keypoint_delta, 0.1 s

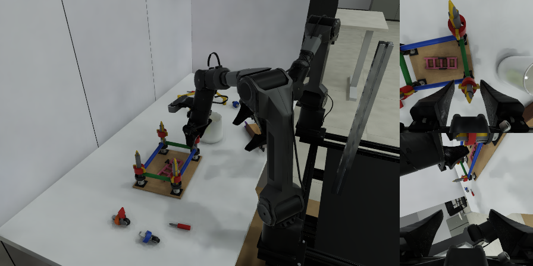R 129 489 742, -70 37 -61, 41 91 8, 99. L -17 552 816, -18 98 7, 47 2 88, 55. Camera 643, 0 55 84, 100 0 0

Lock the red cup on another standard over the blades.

R500500500498496500501505500 L504497499499497510494499502
